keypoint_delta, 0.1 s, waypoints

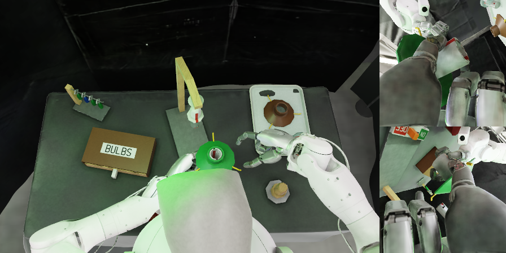R 185 980 326, -65 73 -22, 22 -9 -97, 67, tips -58 -57 200, -55 -136 200, -26 -78 97, -6 -80 91, 13 -86 81. L 87 1015 303, 98 18 8, -11 16 98, 40, tips -48 73 196, -48 124 197, -25 79 97, -4 81 92, 15 86 82. Camera 1169, 0 92 40, 100 0 0

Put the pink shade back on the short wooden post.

R491551472498500502501498493t500499500i500501500m500500500l500500500 L500500499502500488499505512t500499500i500499500m500500500l500500500
